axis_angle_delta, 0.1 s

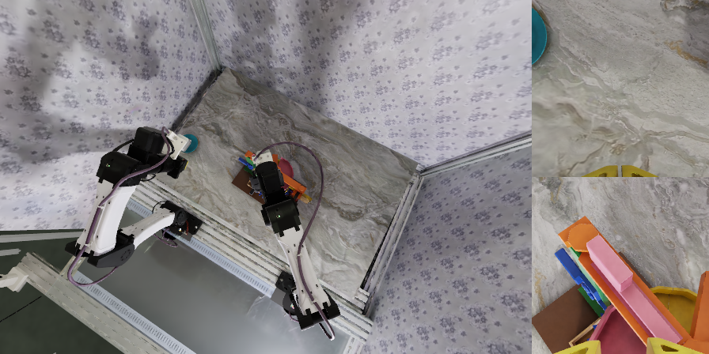R 322 58 267, 48 51 -71, 73 -69 -1, 18. L 206 320 253, 39 0 -92, 2 -100 1, 0. Camera 168 -44 942, 20 11 -97, 50 -87 0

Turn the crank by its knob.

right position: 1.5 0.6 0.2; rotation: 0.68 -0.74 -0.06 0.2; gripper: 1.6
left position: 0.0 0.0 0.0; rotation: 0.05 -0.99 -0.10 0.1
